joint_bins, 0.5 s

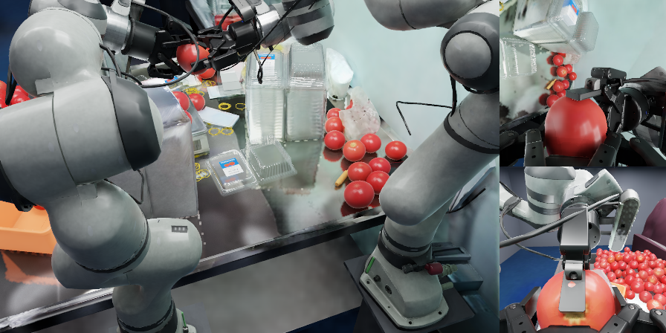R joints 28 -20 -4 -136 88 117 -114, 401 100 480, 0 98 -21, 100 0 -1, 88. L joints -9 -28 7 -135 -60 101 13, 402 77 473, 0 -88 -47, 1 -47 88, 64. Camera -538 251 1007, 70 -22 -68, -31 -95 0

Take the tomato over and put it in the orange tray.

116 114 112 121 108 107 134 255 140 127 143 144 158 104 126 69
